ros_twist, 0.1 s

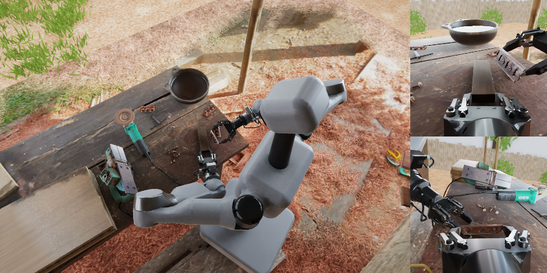R 340 -129 68, 46 83 -32, 89 -44 15, 83. L 355 -62 13, 62 -67 -40, -73 -68 0, 46. Camera 2 469 1228, 28 -43 -86, -83 -56 1

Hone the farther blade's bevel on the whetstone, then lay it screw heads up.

right_twist: {linear: {x: -0.050, y: 0.005, z: -0.033}, angular: {x: 0.16, y: 0.12, z: 0.12}}
right_gripper: {position: 0.061}
left_twist: {linear: {x: 0.000, y: 0.000, z: 0.000}, angular: {x: 0.00, y: 0.00, z: 0.00}}
left_gripper: {position: 0.000}
